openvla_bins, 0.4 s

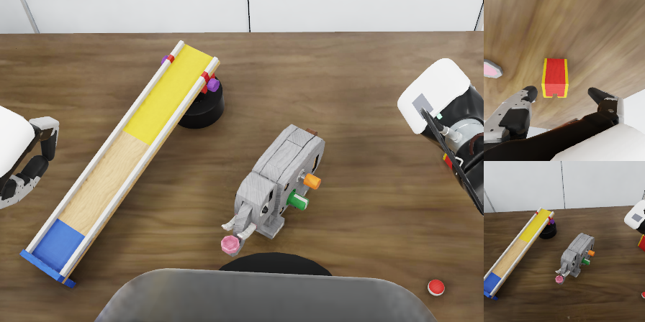R 288 -40 900, 44 23 87, -50 -74 45, 71, tips -5 93 187, -5 183 182, -14 122 115, -33 124 111, -52 127 109. L -222 1 727, 30 10 95, 43 -90 -3, 0, tips 8 140 168, 7 154 171, 17 123 114, 36 124 110, 55 127 108. Camera 864, -6 -52 -85

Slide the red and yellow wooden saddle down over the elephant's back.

139 130 133 127 137 130 169 128 128 128 128 128 128 128 128 128 128 128 128 128 128 128 128 128 128 128 128 128 0 128 128 128 128 128 128 128 128 128 128 128 128 128 128 128
